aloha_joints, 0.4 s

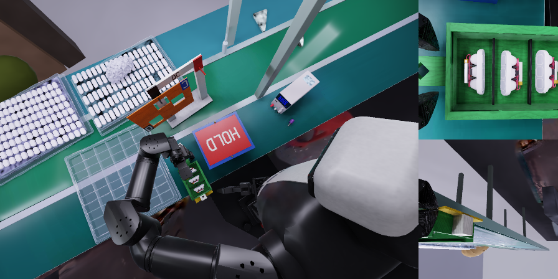R joints 24 -14 51 -92 108 -6 -8, 116 202 15, 41 86 -29, 12 26 96, 0. L joints -64 52 -88 -80 -39 -58 -59, 338 273 24, -20 2 -98, 8 100 0, 54. Camera 227 192 927, 16 -10 -98, -53 -85 0
[-1.109, 0.901, -1.541, -1.397, -0.675, -1.019, -1.029, 0.58, 0.410, -0.251, 0.896, -1.611, 1.891, -0.107, -0.146, 0.00]

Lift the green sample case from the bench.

[-1.101, 0.897, -1.543, -1.392, -0.686, -1.015, -1.020, 0.15, 0.410, -0.251, 0.896, -1.611, 1.891, -0.107, -0.146, 0.00]
